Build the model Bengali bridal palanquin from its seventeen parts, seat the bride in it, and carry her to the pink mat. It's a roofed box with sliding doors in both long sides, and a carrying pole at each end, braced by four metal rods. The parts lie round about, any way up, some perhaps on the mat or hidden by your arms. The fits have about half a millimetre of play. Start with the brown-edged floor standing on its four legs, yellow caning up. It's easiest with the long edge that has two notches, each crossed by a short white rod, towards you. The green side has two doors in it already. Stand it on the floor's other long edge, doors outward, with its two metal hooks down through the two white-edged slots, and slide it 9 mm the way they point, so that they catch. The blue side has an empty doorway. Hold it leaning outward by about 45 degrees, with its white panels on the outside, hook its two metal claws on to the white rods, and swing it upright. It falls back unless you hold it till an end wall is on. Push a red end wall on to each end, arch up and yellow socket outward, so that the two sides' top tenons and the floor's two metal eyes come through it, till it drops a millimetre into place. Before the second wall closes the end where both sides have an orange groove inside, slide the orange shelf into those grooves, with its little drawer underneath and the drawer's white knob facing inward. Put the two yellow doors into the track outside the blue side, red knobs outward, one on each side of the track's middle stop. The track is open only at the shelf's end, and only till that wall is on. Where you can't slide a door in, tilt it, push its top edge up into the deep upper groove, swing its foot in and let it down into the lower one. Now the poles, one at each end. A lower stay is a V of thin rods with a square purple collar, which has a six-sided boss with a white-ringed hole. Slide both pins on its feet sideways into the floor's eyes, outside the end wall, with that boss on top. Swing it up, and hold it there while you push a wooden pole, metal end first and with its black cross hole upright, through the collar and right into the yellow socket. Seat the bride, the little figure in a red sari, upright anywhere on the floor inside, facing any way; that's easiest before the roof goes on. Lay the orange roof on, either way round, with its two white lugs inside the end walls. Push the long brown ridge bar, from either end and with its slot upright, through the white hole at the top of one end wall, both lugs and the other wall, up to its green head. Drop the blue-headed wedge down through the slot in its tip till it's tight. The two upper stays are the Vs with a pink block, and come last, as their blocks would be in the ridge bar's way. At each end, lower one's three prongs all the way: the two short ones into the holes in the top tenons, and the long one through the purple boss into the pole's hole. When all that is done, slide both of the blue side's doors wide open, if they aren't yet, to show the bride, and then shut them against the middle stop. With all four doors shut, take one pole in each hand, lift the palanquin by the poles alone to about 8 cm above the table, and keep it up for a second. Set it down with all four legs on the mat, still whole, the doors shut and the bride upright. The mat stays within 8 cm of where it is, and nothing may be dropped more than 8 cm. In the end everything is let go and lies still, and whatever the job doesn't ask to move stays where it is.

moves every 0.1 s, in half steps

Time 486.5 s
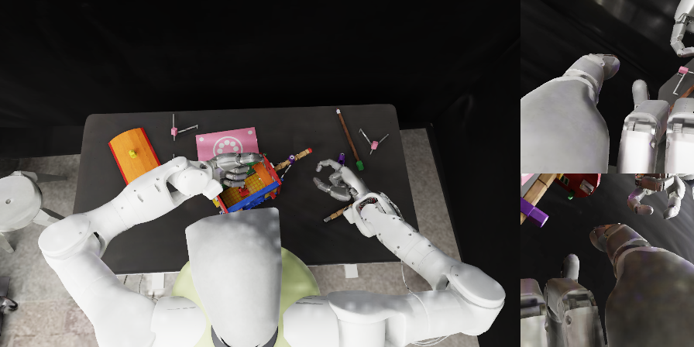C571 R550763341408531523473490404024e622708250 L506738344597477497522593529024e393716278

R514510492503490482500 L486498498485490491500
R516514489504486476500 L485496495480488486500
R516512491503490480500 L487500496482490489500
R516512491503490480500 L487498496483490491500e490494490
R516516489504488476500 L485496495480488488500e486492487
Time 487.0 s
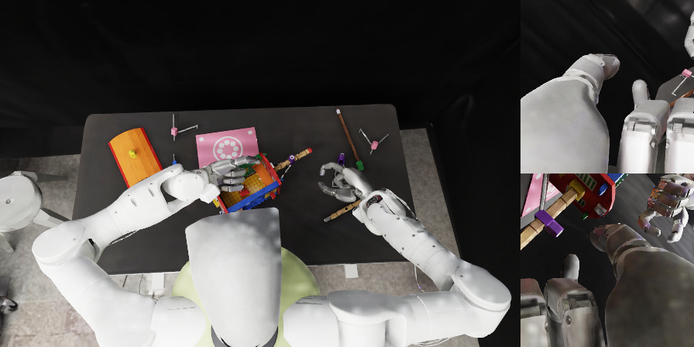C571 R554766338414548515482498402024e622705249 L502737343594468511530594516024e390716274

R516514491503490480500 L486496498482490489500
R516514489501490482500 L487498496483490491500
R518518489502490480500 L487498496483490491500
R518520489502490478500 L487498496482490489500
R511512494500494486500 L492498499489492492500
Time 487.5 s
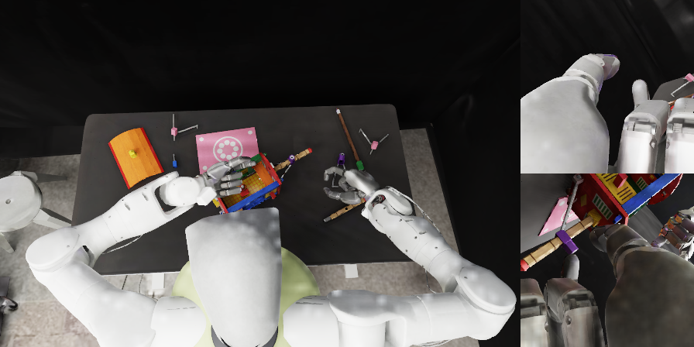C571 R558770336423563509491502400024e623703248 L499736342589462525538592504024e388716271

R511510494502494486500
R516516491503492482500
R518518489502490480500
R512512492500494486500
R512512492500494486500
